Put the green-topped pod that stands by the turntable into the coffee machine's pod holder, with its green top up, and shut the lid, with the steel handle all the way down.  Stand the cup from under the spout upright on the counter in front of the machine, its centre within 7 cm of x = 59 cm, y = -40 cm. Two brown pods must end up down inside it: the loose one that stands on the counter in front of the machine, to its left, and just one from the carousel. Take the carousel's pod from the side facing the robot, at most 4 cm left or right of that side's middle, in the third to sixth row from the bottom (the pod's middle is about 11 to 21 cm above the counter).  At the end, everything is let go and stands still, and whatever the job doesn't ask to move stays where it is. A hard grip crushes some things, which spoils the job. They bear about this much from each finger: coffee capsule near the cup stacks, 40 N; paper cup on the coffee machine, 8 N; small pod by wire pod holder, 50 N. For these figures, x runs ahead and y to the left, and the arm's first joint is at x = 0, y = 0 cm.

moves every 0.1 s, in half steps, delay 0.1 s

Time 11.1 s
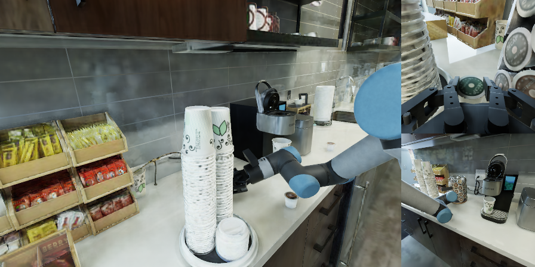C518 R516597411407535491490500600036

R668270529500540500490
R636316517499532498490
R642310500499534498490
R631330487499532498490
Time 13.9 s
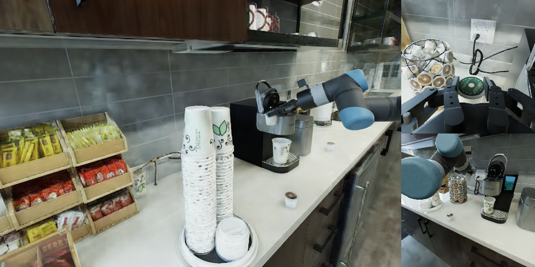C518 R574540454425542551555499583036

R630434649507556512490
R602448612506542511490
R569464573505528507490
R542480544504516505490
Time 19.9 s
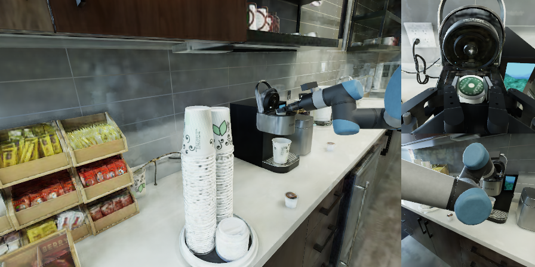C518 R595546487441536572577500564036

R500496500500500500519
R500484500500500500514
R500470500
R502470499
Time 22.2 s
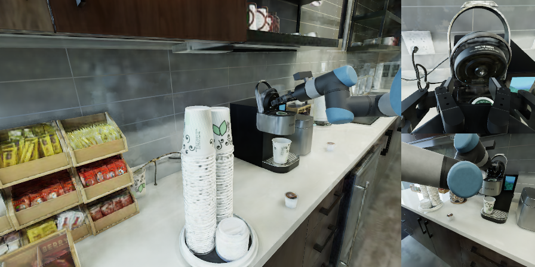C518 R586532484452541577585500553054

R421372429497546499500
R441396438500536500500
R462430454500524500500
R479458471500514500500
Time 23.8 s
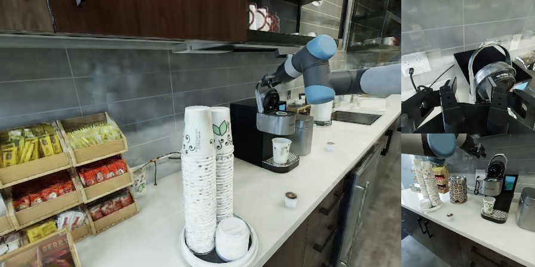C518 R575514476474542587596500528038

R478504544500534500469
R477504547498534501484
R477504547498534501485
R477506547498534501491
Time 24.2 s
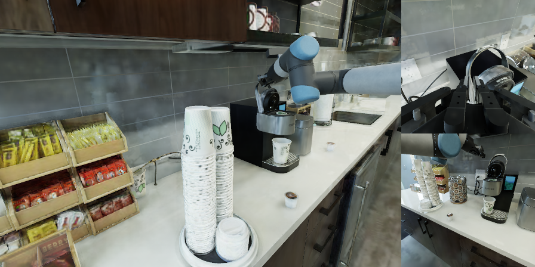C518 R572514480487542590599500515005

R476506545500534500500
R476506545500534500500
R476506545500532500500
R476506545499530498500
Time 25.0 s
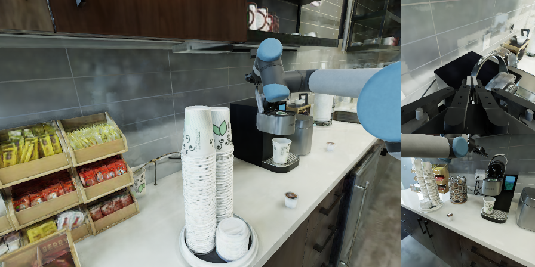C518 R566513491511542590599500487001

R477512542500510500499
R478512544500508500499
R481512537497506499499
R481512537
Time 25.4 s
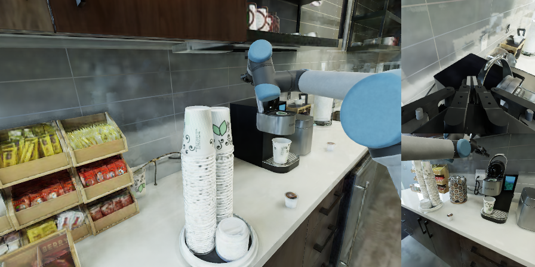C518 R563513496515542590599500483001

R480512539
R479514542
R483514547
R488516549
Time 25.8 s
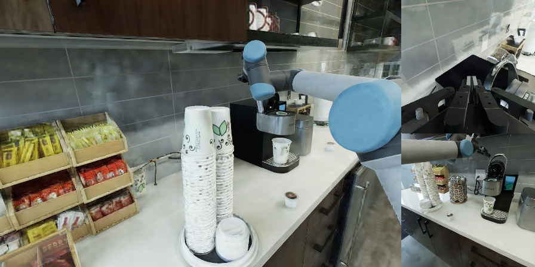C518 R561513499516542589598500482001

R494516547
R507516544
R519516540
R526516535
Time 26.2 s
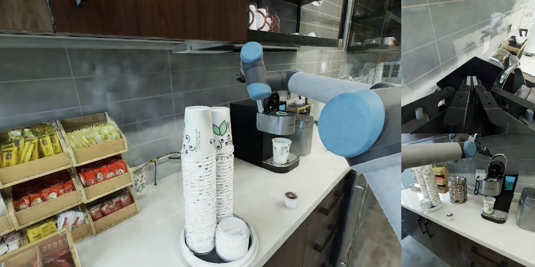C518 R560513504516542589598500482001

R532512524
R539510514
R539508507
R538502495
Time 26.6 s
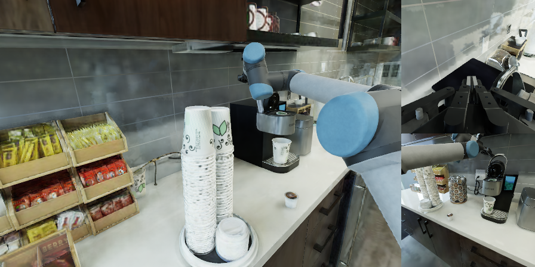C518 R564514507516542589598500482001

R539496484
R536492476
R530492478
R532492476
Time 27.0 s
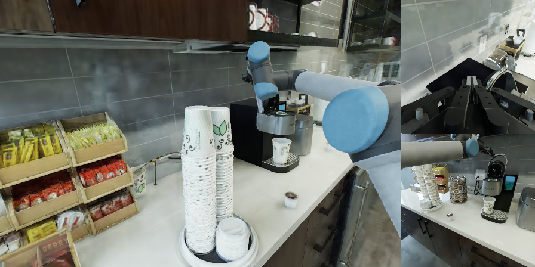C518 R568513505516543589598500482001

R534494475
R537494472
R534496475
R535498474
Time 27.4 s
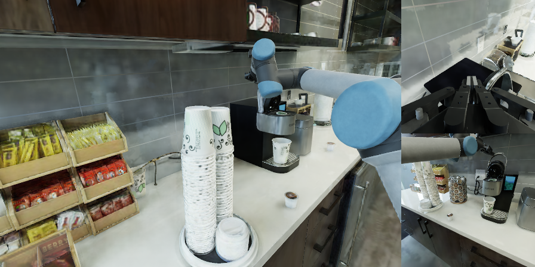C518 R571511502516542589598500483001

R535498474
R538500471
R534502475
R535502474
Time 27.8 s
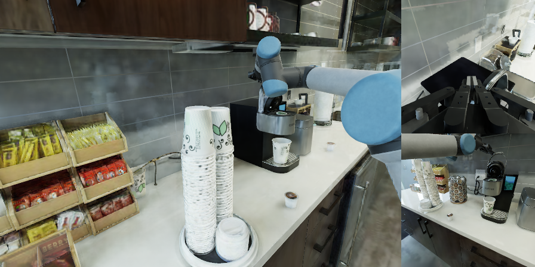C518 R574510498516542589598500483001

R535504473
R538504471
R534506475
R535508473
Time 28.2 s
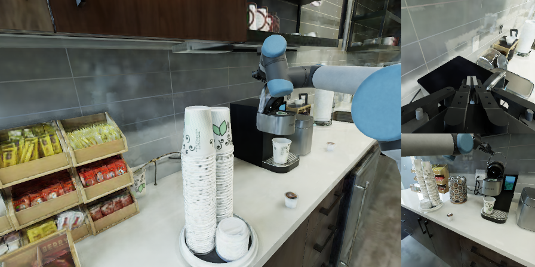C518 R577510495516542589598500482001

R535510473
R536510470
R532510476
R534512475
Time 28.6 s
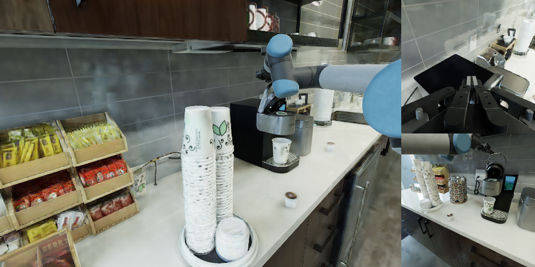C518 R581510491516543589598500482001

R535514474
R537516472
R532516476
R532518476
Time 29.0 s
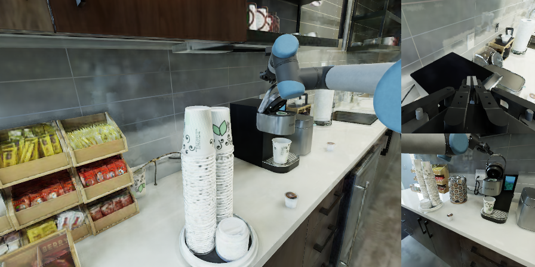C518 R584511488516543589598500482001

R534520475
R535522473
R530520476
R530522476
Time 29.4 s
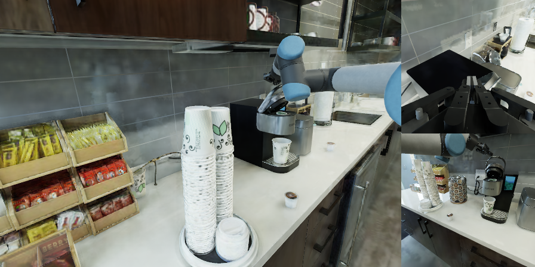C518 R587513484516543589598500482001

R530526476
R532528476
R529526479
R529528479
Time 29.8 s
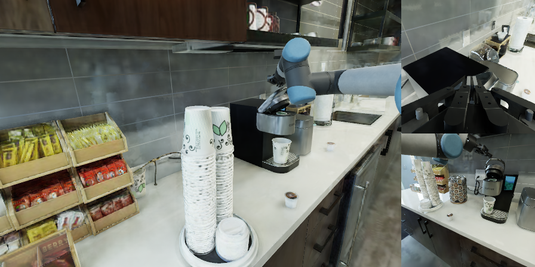C518 R590515481516543589598500482001

R529530479
R528534477
R525530480
R525532480
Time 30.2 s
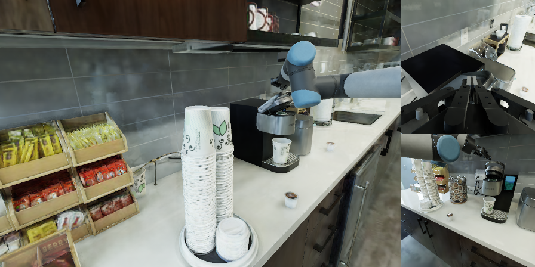C518 R593518479516542589598500482001

R525534480
R527538480
R524534483
R522536486
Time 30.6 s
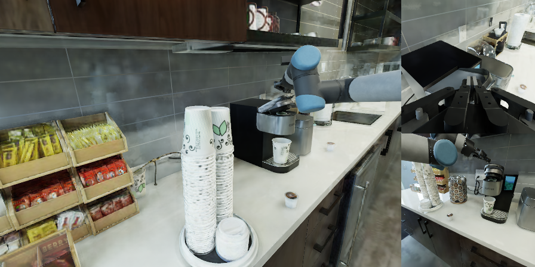C518 R596522476516542589598500482001

R522538486
R522540486
R519536489
R517534489
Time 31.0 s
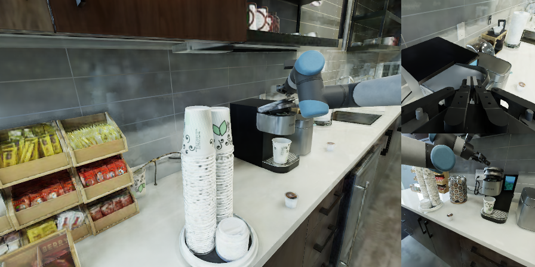C518 R598525474516542589598500482001

R516534490
R514534493
R514532493
R511528494
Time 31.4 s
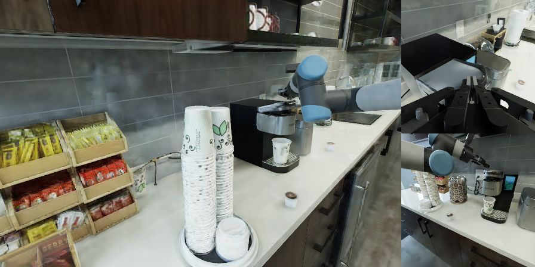C518 R600529473516542589598500482001

R509526497
R509526497
R509524497
R508524497
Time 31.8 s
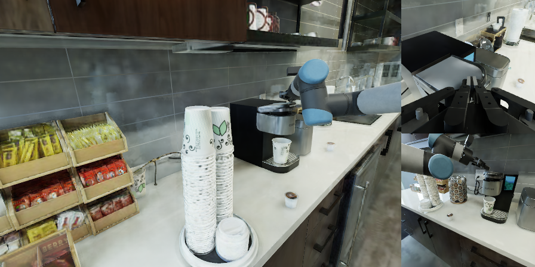C518 R600531472516542589598500482001

R508524497
R508522497
R506520498
R506520498
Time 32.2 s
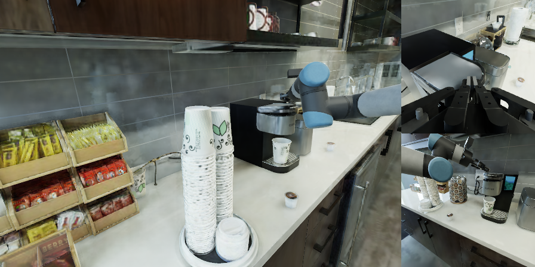C518 R601533472516542589598500482001

R506518500
R506518500
R506518500
R506518500
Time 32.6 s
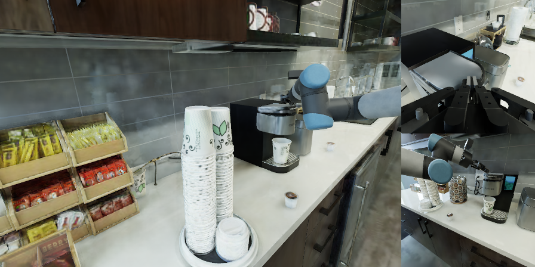C518 R601535472516542589598500482001

R506518500
R504518501
R504518501
R504518501
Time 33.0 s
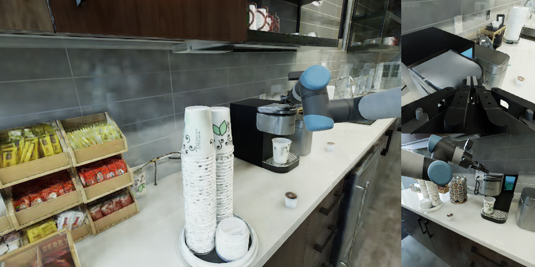C518 R602535471516542589598500482001

R504518501
R504520501
R504520501
R504520501
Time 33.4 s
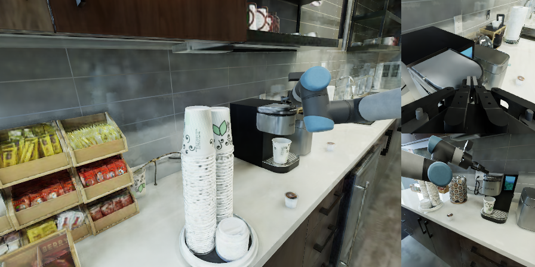C518 R602536471516542589598500482001

R504518501
R505516502
R505514502
R503514503
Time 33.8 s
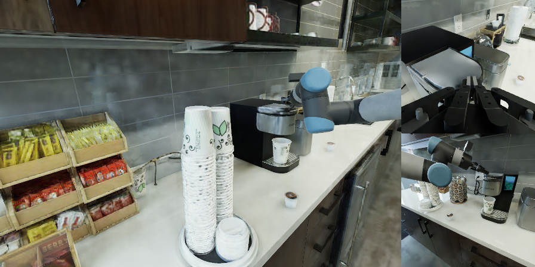C518 R602537471516542589598500482001

R503512503
R503510501
R501508502
R500504500
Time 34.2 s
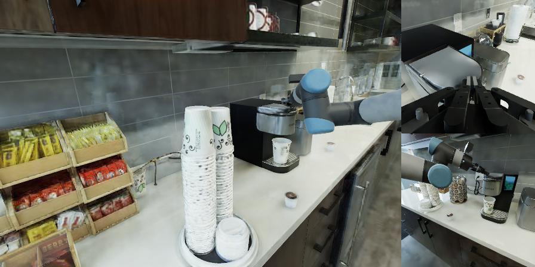C518 R602538471516542589598500482001

hold
hold
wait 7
R503492497500494500540
R507482491503490501540
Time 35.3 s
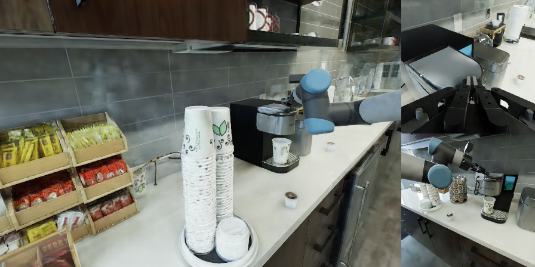C518 R602538471516542589598500482001

R509478488503488501540
R513472483504476501540
R515466477506466500540
R513466476506464500540
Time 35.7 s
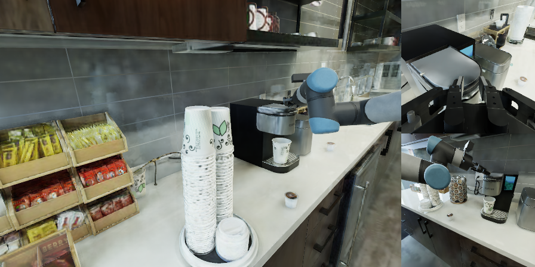C518 R604537470511542590599500488032

R514462474508456499540
R515460471509452501540
R513462472509456501538
R509468478506468500526
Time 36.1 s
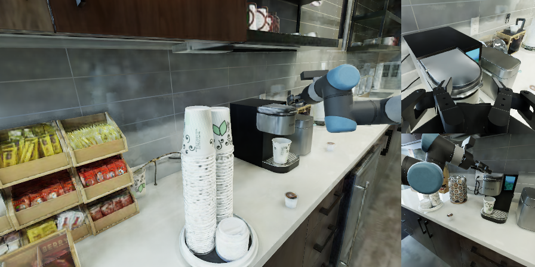C518 R606534468495540591600500506066

R505474483506480500512
R500480489504490501505
R500484494
R498486494
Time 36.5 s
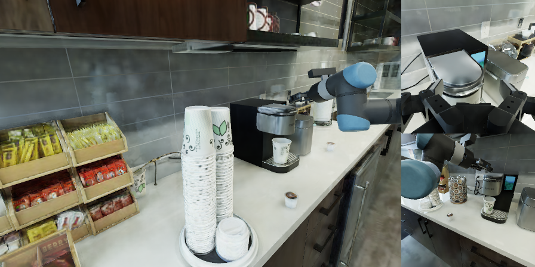C518 R607533466485538591599500516085

R499488496
R499488496
R499492496
R499494498
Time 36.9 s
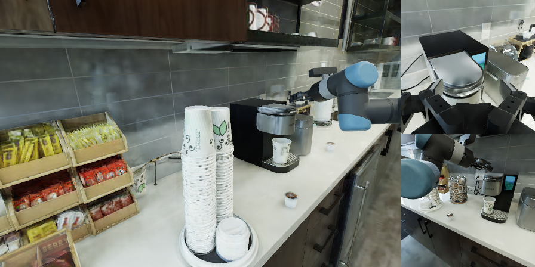C518 R606531466484538591599501517085

hold
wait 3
R500516506500498500500
R500556517500494500500
R502614529502488499500
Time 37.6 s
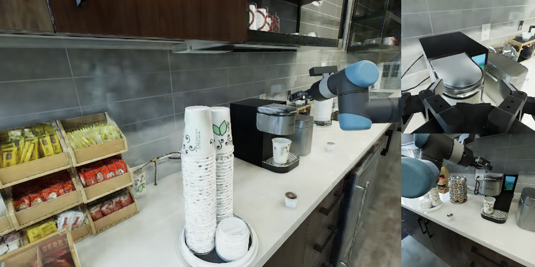C518 R606531466484537591599500517085

R502680535504482501500
R502734529505476502500
R500768513507472502500
R501716502505478502500
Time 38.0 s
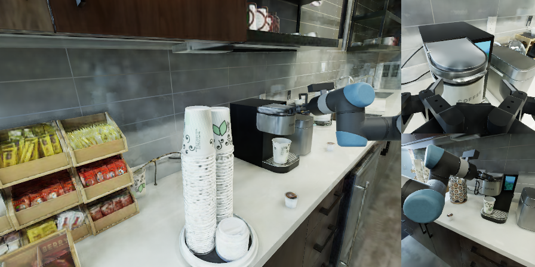C518 R606549469478535591597500523085

R498718484505478502500
R497704467505478502500
R493690458505480502500
R493656458504482501500
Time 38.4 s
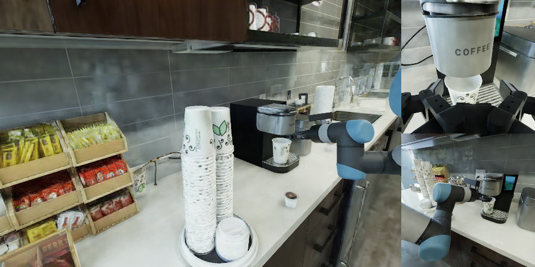C518 R606575468469533589595500533085

R495608468504488501500
R496566478502492499500
R498538488
R500522494
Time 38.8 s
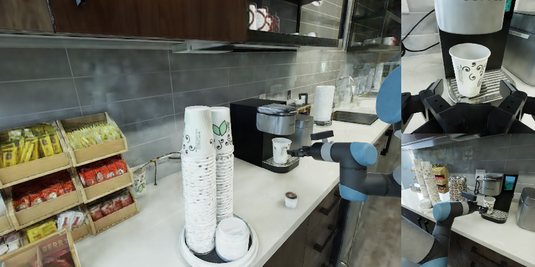C518 R606589464464531588592500538085

R501514497
R501510497
R502508499
R500506500
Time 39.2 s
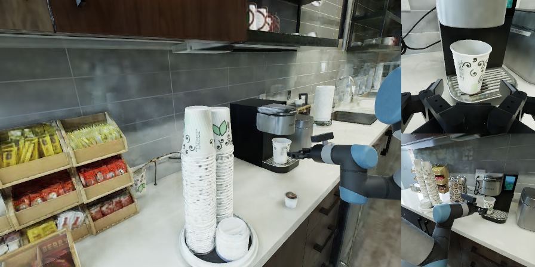C518 R605591464463531588592500539085

hold
hold
hold
hold
